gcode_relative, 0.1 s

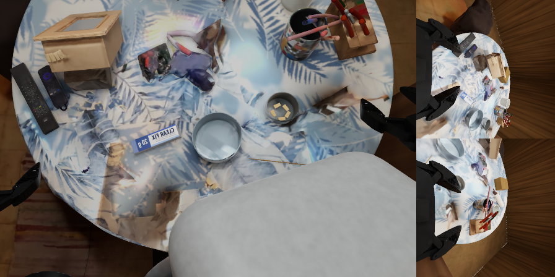R 369 -342 225, 77 21 -60, 24 -97 -2, 92. L 273 440 235, 75 -31 -59, -40 -92 -1, 92. Camera 147 53 870, 21 -1 -98, -6 -100 0

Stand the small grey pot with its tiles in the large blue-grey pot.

T1 G91 G1 X3.6 Y8.1 Z-7.0 A-1.8 B1.8 C3.6 S52.2
